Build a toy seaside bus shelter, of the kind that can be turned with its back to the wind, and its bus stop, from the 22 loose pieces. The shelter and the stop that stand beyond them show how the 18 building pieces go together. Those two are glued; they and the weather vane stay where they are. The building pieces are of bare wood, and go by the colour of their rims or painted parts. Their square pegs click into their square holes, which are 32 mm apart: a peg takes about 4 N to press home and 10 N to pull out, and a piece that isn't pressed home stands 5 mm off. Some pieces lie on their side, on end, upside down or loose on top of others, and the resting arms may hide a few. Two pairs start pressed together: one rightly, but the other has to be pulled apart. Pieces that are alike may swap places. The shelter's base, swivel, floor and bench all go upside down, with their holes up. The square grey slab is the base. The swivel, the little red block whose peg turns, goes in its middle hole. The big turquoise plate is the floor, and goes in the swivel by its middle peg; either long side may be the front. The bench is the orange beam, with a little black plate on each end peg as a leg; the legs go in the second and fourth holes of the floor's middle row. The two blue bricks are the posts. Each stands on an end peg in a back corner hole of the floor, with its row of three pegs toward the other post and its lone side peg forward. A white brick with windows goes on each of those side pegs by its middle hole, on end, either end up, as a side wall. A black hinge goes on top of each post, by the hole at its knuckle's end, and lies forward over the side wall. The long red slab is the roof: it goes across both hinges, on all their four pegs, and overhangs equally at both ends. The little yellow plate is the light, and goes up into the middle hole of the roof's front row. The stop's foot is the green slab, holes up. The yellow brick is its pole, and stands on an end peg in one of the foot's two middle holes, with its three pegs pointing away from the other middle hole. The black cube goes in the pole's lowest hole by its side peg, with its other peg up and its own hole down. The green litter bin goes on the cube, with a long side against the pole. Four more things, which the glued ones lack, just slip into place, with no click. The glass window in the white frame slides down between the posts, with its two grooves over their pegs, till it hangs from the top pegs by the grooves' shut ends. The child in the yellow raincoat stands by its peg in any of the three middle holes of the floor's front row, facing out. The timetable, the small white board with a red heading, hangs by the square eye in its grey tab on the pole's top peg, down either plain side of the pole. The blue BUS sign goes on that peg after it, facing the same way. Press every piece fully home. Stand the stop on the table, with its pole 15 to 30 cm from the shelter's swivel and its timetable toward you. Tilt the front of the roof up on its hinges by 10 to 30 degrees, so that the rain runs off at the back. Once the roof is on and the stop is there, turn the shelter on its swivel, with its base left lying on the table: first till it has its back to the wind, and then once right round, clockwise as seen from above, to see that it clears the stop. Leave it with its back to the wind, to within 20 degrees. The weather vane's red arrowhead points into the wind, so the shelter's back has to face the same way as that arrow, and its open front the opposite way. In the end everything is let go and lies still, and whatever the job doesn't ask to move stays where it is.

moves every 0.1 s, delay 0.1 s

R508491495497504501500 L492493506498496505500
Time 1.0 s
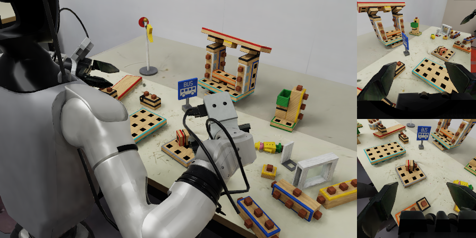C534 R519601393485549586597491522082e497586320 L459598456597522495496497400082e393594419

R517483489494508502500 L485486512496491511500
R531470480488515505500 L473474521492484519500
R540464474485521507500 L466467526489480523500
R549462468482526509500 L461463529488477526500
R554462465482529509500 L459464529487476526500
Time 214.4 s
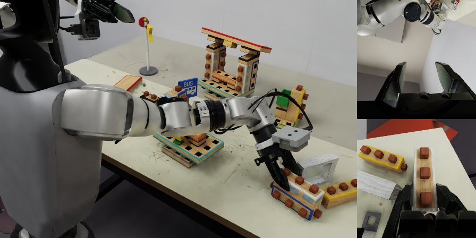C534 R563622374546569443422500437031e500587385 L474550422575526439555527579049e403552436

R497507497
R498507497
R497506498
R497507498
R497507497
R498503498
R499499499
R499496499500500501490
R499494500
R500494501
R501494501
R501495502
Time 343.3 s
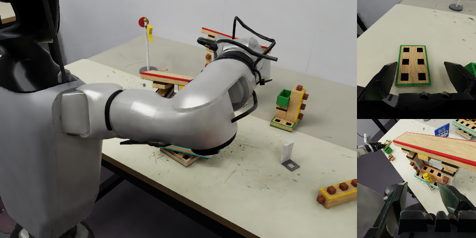C534 R512579398457562566590537523050e509547330 L392624477536548580592495462080e374582401

L490504500500498504500
L494501497
L495500498
L497499498
L496499498
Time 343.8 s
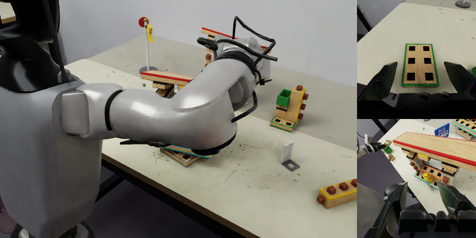C534 R512579398457562566590537523050e509547330 L390625478533548581593498464080e375583402

L497499499
L498498500
L499498500
hold
hold
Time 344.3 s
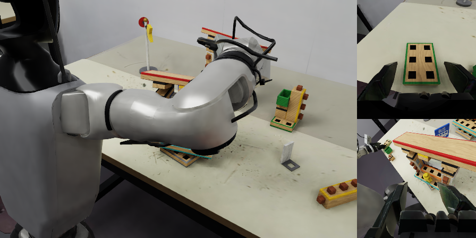C534 R512579398457562566590537523050e509547330 L389625478532549581593499464080e375582401

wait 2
L503505506
L507510513
L508515516
L506518515
L504516511497501501500
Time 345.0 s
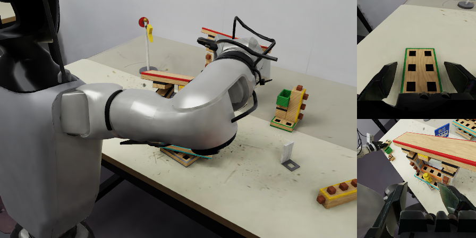C534 R512579398457562566590537523050e509547330 L392627483532547582594499465080e377585405

L502514507497501501500
L501509502
L501506500
L502504499499501500460
L503502499499501500460
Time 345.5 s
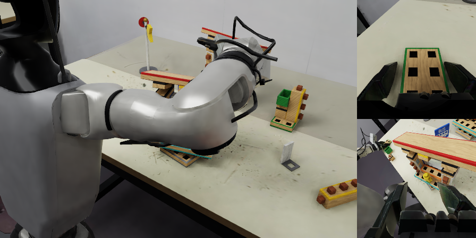C534 R512579398457562566590537523050e509547330 L392630486531549581593500464080e380588409

L503502499499501500460
L504502499499501500460
L502502500499500500460
L502502500499500500460
L501502499
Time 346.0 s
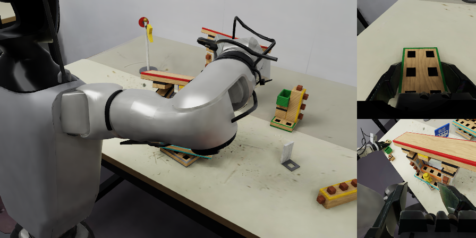C534 R512579398457562566590537523050e509547330 L393630486532549581593500464063e380588409

hold
hold
hold
hold
L503490498
L506478497
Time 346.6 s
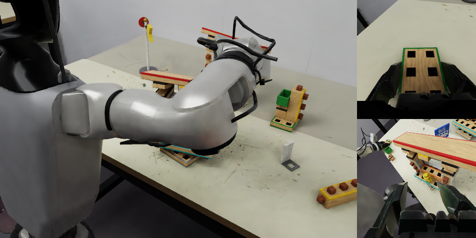C534 R512579398457562566590537523050e509547330 L393630486532550581593500464063e380587409

L523466494498499497490
L538456495499498495490
L558457491498499494490
L566462487497500494490
L570470483497501495490
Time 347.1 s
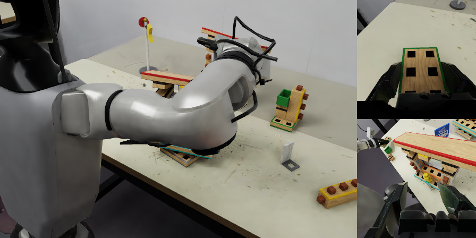C534 R512579398457562566590537523050e509547330 L406619480531556577594496465063e376580408

L570476482497502497490
L571486480498504498490
L569496478499505500490
L567507476501505501490
L566513477502506501490
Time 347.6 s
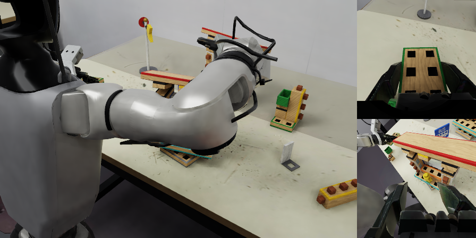C534 R512579398457562566590537523050e509547330 L435611474537556574592492460063e382583416

L563520478505506502490
L559522482509506503490
L548525487510504502490
L539524492510503501490
L524521498508502500490
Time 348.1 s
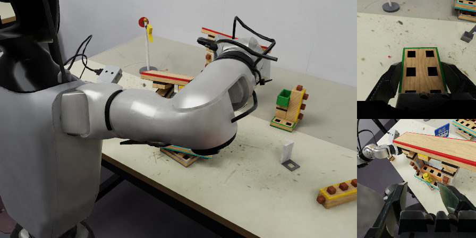C534 R512579398457562566590537523050e509547330 L464623462543554572587497451063e401599421

L516516501507502499490
L509506503505501497490
L507498502503500497490
L505494502502500497490
L505494501502500497490
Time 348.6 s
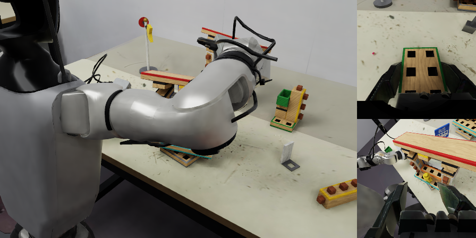C534 R512579398457562566590537523050e509547330 L468630462544551575586501449063e406602418

L505494501502500497490
L505494501502500497490
L504494501
L504495501
L503496501
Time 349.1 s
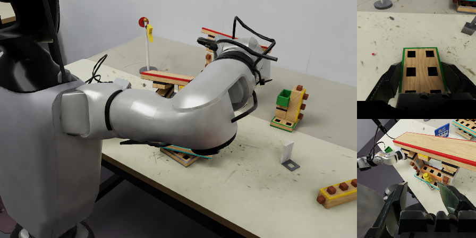C534 R512579398457562566590537523050e509547330 L469629462544549575586500450063e406602418

L502497500
L501498500
hold
hold
hold
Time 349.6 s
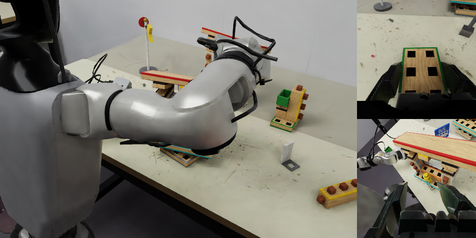C534 R512579398457562566590537523050e509547330 L470628462545548575586499449063e406603418

L500503500
L500507500
L500507500
L499505500
L499503500
L499503499
L499503499
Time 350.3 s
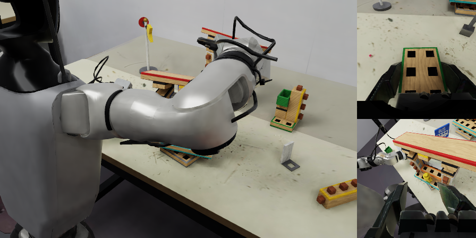C534 R512579398457562566590537523050e509547330 L470630462545548575586499449063e407603418

L499502499
L498502500
L499502500
L499502500
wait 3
L499501500500500501514
L499501500500500501513
L499501500500500501511
L500500500
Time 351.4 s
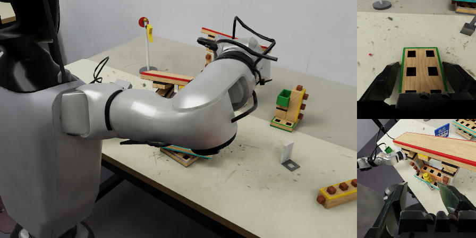C534 R512579398457562566590537523050e509547330 L470630462545548575586499449074e407603418

hold
hold
hold
L495493492500501500500
L490488483501502500500
L485481477503511504500
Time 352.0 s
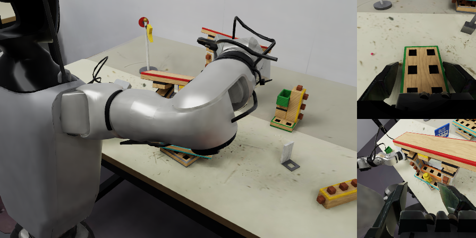C534 R512579398457562566590537523050e509547330 L468629461544548576586501449075e404601418

L483476477506520508500
L483476481509530513500
L486479483509537516500
L485483487511541518500
L485485489512542519500
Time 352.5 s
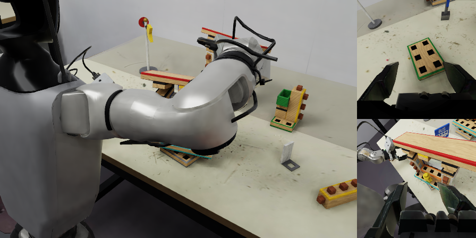C534 R512579398457562566590537523050e509547330 L459621453561550561558524422075e390587421

L485486490513543519496
L486486492513544518500
L484488493513544519492
L483489495514544519494
L481491495514544520491
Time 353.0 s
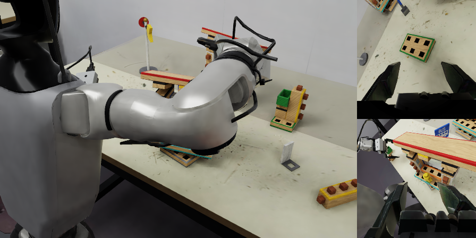C534 R512579398457562566590537523050e509547330 L450616450573564525487548413068e384563423

L478493496514544520493
L476495497515543521491
L475495499516543521494
L475497499516543521493
L474499500515543521495
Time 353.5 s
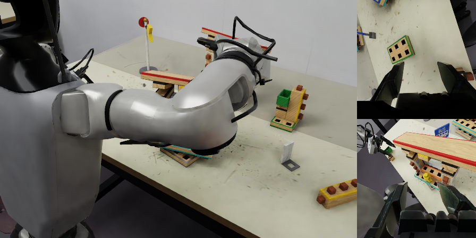C534 R512579398457562566590537523050e509547330 L442614446557582495425549456055e385557424

L472500500515543522500
L471501500516543523500
L470503499515541523500
L471505499514539522500
L474508499512534519500
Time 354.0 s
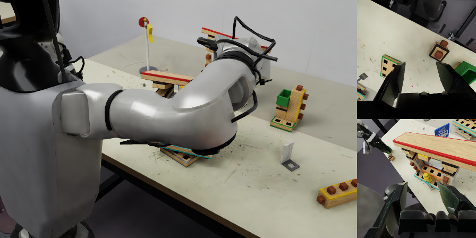C534 R512579398457562566590537523050e509547330 L432614444522597489406524526052e388565427

L478510499510530517500
L485513500507521512500
L490515501505513507500
L494510502502505503500
L497503503
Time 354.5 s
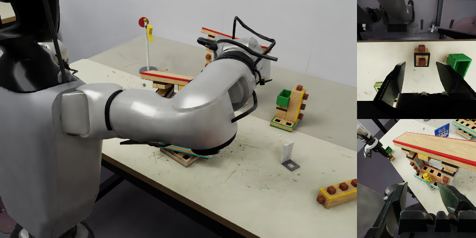C534 R512579398457562566590537523050e509547330 L425620443500600497420501560052e390569429

L500498503
L501498502
L501498502
L501498502
L501498502
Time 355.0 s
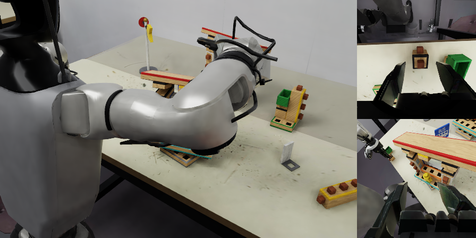C534 R512579398457562566590537523050e509547330 L424621444499600498420500561052e390570429

hold
hold
hold
hold
hold
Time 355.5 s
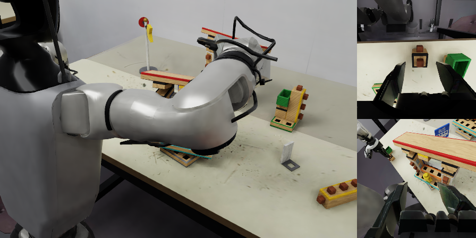C534 R512579398457562566590537523050e509547330 L425621444500600498420501560051e390570429

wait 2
L500508500
L501517500
L499524502
L498525502
L497520502
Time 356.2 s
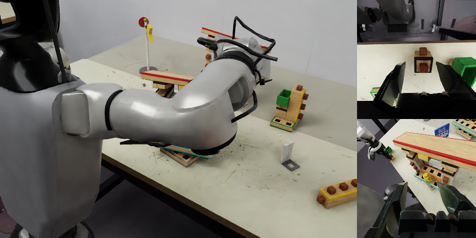C534 R512579398457562566590537523050e509547330 L426625444501600497420503560051e390574429

L497515503
L497508502
L497505501
L497502500501500501460
L498502500501500501460
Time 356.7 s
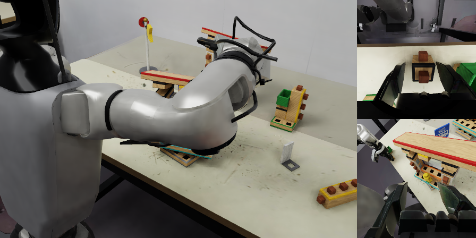C534 R512579398457562566590537523050e509547330 L425631444501600498420502559044e391578428

L499502499500500501463
L499502499500500501469
L499502499500500501469
L499501499500500501469
hold
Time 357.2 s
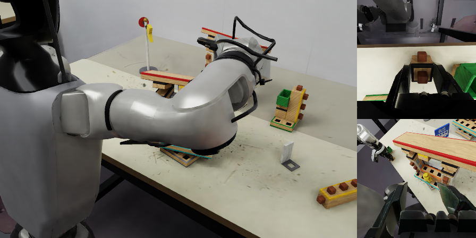C534 R512579398457562566590537523050e509547330 L425631444500600498420502559031e391578428

hold
hold
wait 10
L499489500500497500490
L500477501500495500490
L505460505499483499490
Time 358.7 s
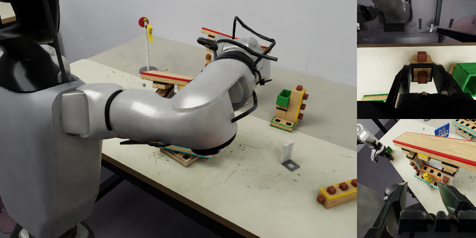C534 R512579398457562566590537523050e509547330 L424629445499600499418499558031e391576428

L510451509498472498490
L510453511497459497490
L511459512497453497490
L510466515497450498490
L511470517498449498490e506488504
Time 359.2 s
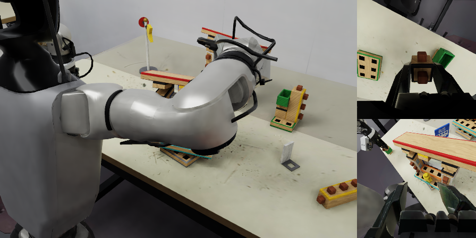C534 R512579398457562566590537523050e509547330 L427611450499600501402499519031e390565430

L509478518498448498490e507490505
L507484518498448499490
L506495518498448499490
L507498520499447499490
L506504523501447500490
